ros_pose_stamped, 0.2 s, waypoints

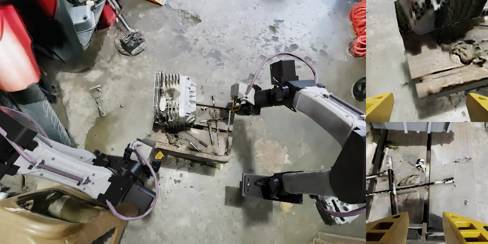R 275 -138 412, 6 71 -71, 99 3 11, 31. L 72 142 375, 74 -23 -63, -30 -95 -2, 69. Camera -14 9 1054, 29 4 -96, 13 -99 0
right_pose: {position: {x: 0.2748, y: -0.1384, z: 0.4121}, orientation: {x: -0.630, y: -0.676, z: -0.301, w: 0.237}}
right_gripper: {position: 0.0306}
left_pose: {position: {x: 0.0723, y: 0.1419, z: 0.3753}, orientation: {x: 0.892, y: -0.143, z: 0.425, w: 0.058}}
left_gripper: {position: 0.0687}

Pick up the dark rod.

right_pose: {position: {x: 0.2520, y: -0.1194, z: 0.3975}, orientation: {x: -0.560, y: -0.713, z: -0.321, w: 0.274}}
right_gripper: {position: 0.0301}
left_pose: {position: {x: 0.0779, y: 0.0956, z: 0.3867}, orientation: {x: 0.848, y: -0.111, z: 0.499, w: 0.142}}
left_gripper: {position: 0.0691}
